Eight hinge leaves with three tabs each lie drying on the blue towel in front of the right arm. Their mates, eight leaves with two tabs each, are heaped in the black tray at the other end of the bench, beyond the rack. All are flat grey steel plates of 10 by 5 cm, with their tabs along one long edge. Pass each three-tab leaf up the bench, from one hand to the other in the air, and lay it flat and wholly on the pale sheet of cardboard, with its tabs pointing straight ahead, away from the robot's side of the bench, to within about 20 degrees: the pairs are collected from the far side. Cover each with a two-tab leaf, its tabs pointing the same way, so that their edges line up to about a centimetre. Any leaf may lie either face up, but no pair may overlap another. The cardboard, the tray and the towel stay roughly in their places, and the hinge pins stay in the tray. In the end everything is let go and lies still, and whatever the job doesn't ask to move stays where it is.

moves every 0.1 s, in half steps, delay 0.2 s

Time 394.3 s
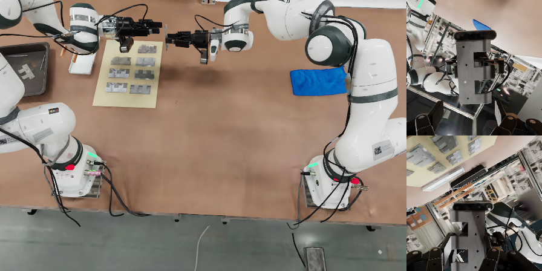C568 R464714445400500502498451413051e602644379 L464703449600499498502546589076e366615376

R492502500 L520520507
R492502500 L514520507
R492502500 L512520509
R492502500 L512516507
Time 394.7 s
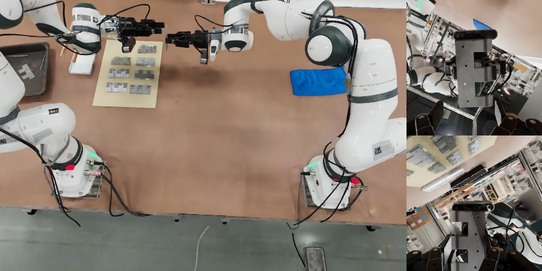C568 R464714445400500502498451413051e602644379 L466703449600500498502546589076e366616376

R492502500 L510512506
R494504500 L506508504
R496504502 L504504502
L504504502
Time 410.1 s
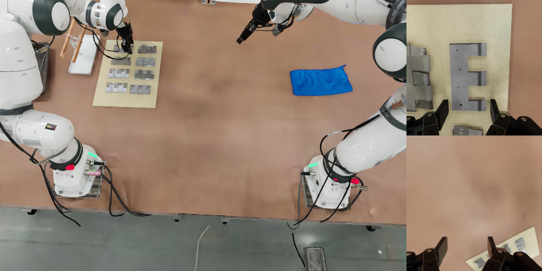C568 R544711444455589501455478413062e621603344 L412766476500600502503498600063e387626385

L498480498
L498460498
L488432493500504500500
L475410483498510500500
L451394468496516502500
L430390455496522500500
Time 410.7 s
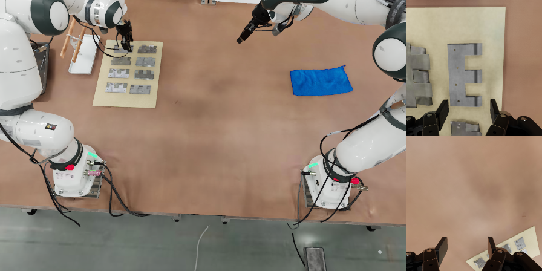C568 R544711444455589501455478413062e621603344 L412761478500600503504497600063e385623383

L411394442496524500500
L405398432496526500500
L405404426494526498500
L409408424494526498500
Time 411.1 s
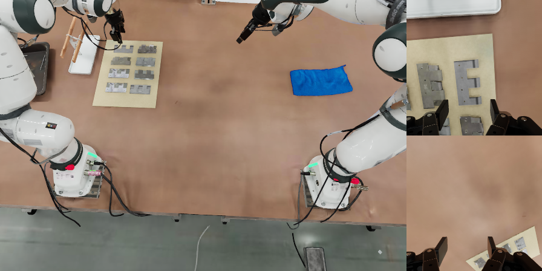C568 R544711444455589501455478413062e621603344 L399743475499600503515497599063e381614374

L411412424496526498500
L413416424496526496500
L411422424496526496500
L409426424496524494500
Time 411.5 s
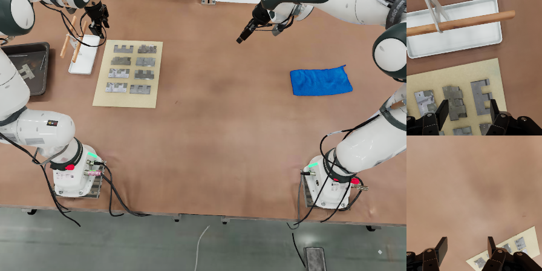C568 R544711444455589501455478413062e621603344 L384730468497600502527499596063e376607363

L415438428496522494500
L423448431498522492500
L441460437498518492500
L443470438498518490500
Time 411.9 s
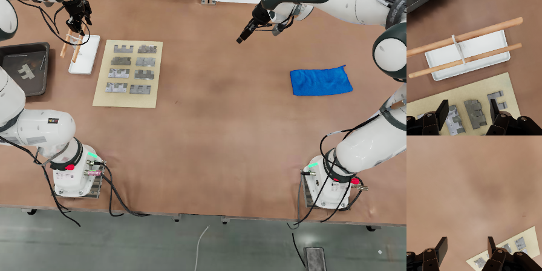C568 R544711444455589501455478413062e621603344 L370721462496600502536500593063e373602354

L443474438498518490500
L445478444498518490500
L441484443498518490500
L439488443498518490500
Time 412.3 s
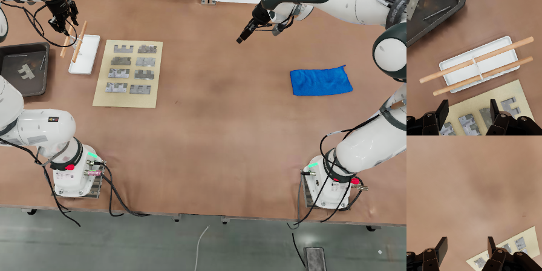C568 R544711444455589501455478413062e621603344 L358717457496600501543501590063e371600348

L445494444498516490500
L443500444498516490500
L441506443500518490500
L448508446500518490500
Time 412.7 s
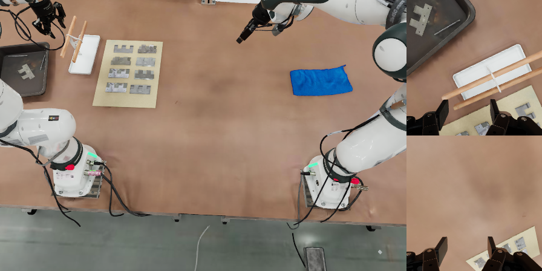C568 R544711444455589501455478413062e621603344 L346716451496600500550502587063e369599344

L446514448502518490500
L444518452502518490500
L448520458504516492500
L446524458504516492500
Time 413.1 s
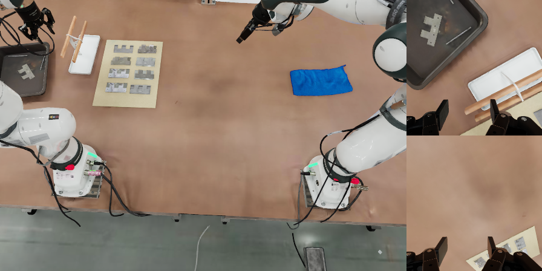C568 R544711444454589501455478413062e621603344 L332719444496600498557504582063e367599343

L444530460504518492500
L448530462504518492500
L444536464504518492500
L440544467504518492500
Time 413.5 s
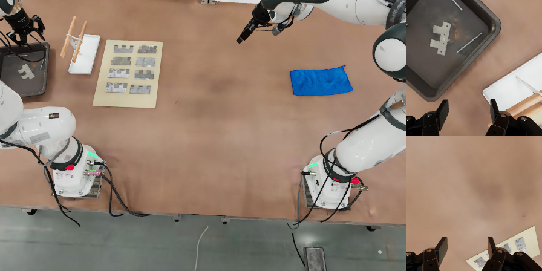C568 R544711444454589501455478413062e621603344 L323722439497600498563504578063e365599342

L447546472504516492500
L443552475504516492500
L443556475504516492500
L451550480504514492500
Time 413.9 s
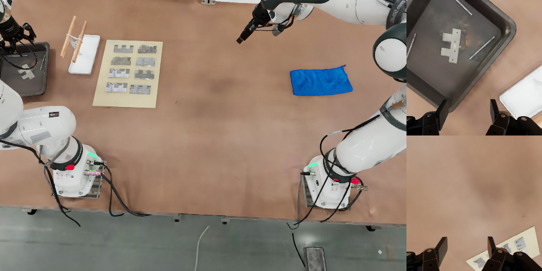C568 R545711444455589501455478413062e621603344 L312726433497600498569504572063e363599343

L451552480504514492500
L453548482504514492500
L461542488504512492500
L465538490504510494500
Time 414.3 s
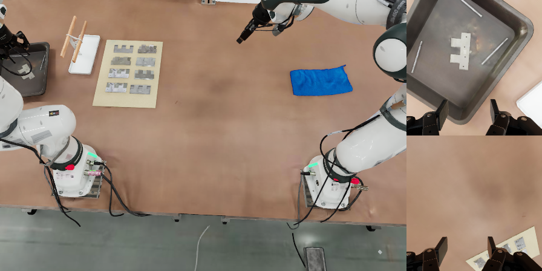C568 R545711444455589501455478413062e621603344 L302733428497600498574503567063e360601347

L470534495504508494500
L474530499504508494500
L478526501504506494500
L484520505504504494500
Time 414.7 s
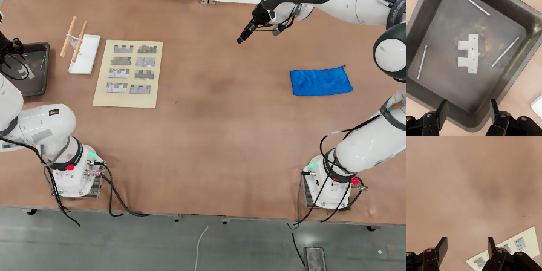C568 R545711444455589501455478413062e621603344 L298736426497600498577503564063e359602349

L486518507506504494500
L486518509506504494500
L484518507506504494500
L482520505504504494500
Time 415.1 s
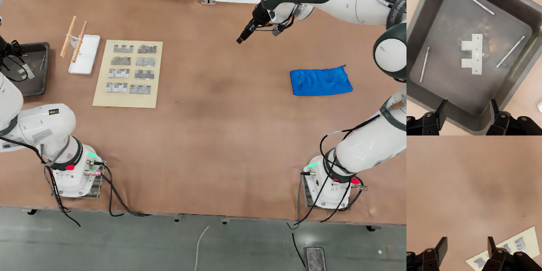C568 R545711444455589501455478413062e621603344 L296738425498600498578503562063e358602350

L480520505504504494500
L484518507504504494500
L490516510504502494500
L495512512504502494500
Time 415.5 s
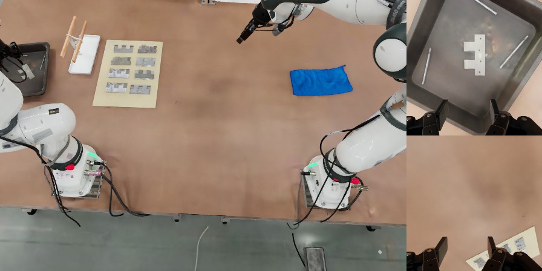C568 R545711444455589501455478413062e621603344 L294739423498600498579503561063e357603351

L497512512506500494500
L499510512506500494500
L498510510506500494500
L498510510504502496500
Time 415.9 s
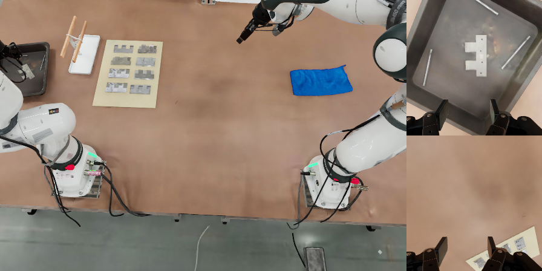C568 R545711444455589501455478413062e621603344 L293739424498600498579503561063e357603351

L498510510504502496500
L498510510504502496500
L498510510504502496500
L498510510504502496500
L498510508504500496500
L498508506
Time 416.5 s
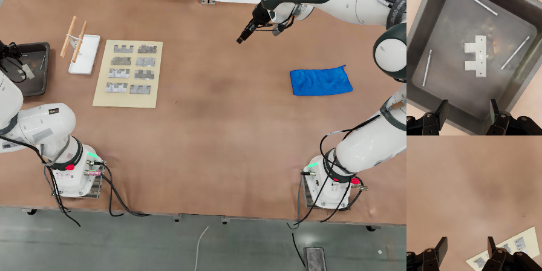C568 R545711444455589501455478413062e621603344 L293740424498600498580502561063e357603352

L498504504
L500502504
L502500504
hold
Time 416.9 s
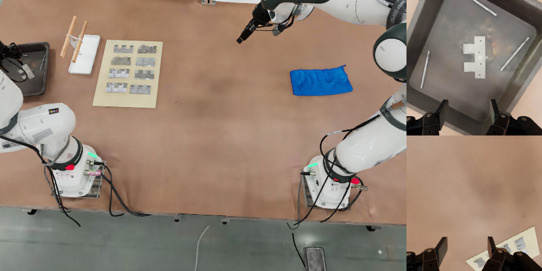C568 R545711444455589501455478413062e621603344 L293741425499600499579501561063e356604353

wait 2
L493514516
L485530529
L476554541
L470574547
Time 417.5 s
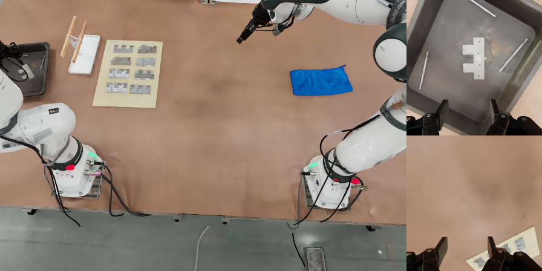C568 R545711444455589501455478413062e621603344 L293741426500600500579500561063e355605355

L474566539
L479572531
L483570523
L489554515
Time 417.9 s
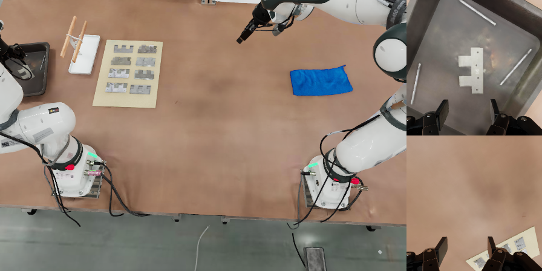C568 R545711444455589501455478413062e621603344 L289751431500600500579500561063e352610363

L492548508
L494542504
L496536504
L498524502
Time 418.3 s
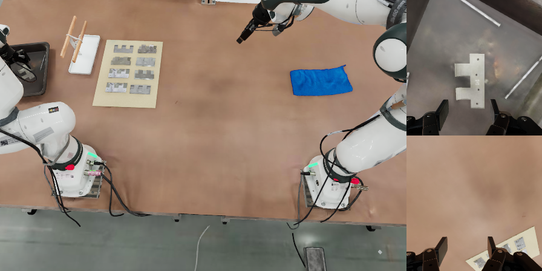C568 R545711444455589501455478413062e621603344 L288761433500600499579501561063e349615370

L498520504
L498518504
L500516504
L500514502
